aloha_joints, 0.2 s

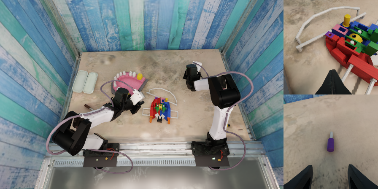R joints 12 117 59 24 28 19, 510 -286 45, 80 -33 -51, -38 -92 -1, 44. L joints -31 76 26 12 25 17, 255 69 83, 40 -73 -56, -87 -49 2, 0. Camera -176 59 924, 50 1 -86, -1 -100 -2
[-0.545, 1.323, 0.457, 0.206, 0.439, 0.305, 0.00, 0.202, 2.043, 1.023, 0.417, 0.494, 0.333, 0.49]

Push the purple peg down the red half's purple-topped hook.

[-0.544, 1.321, 0.461, 0.204, 0.440, 0.308, 0.00, 0.202, 2.043, 1.023, 0.417, 0.494, 0.333, 0.50]
